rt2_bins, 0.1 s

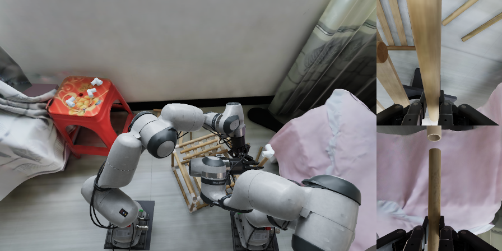R 188 -327 449, 13 -96 -23, 99 14 1, 18. L 280 -283 288, -53 -23 -81, 40 -92 0, 21. Camera -170 26 1345, 54 0 -84, 2 -100 2

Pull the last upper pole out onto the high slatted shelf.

0 128 128 129 128 128 128 255 128 128 128 128 128 128 254
